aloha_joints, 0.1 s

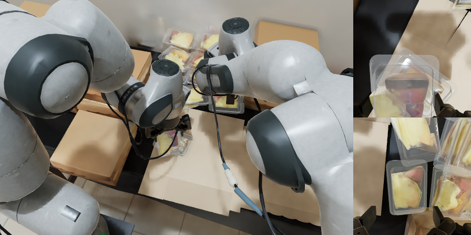R joints 53 33 -25 -107 7 144 -73, 596 1 114, 18 -7 -98, 97 17 17, 89. L joints -9 6 -12 -155 3 161 -53, 375 167 66, 0 0 -100, 49 -87 0, 89. Camera -98 -5 954, 53 16 -83, 29 -96 0
[-0.149, 0.104, -0.203, -2.712, 0.060, 2.806, -0.933, 1.00, 0.932, 0.583, -0.442, -1.865, 0.119, 2.513, -1.270, 1.00]

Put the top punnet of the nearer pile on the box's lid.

[-0.151, 0.102, -0.204, -2.714, 0.059, 2.807, -0.934, 0.96, 0.933, 0.581, -0.442, -1.867, 0.118, 2.515, -1.271, 0.99]
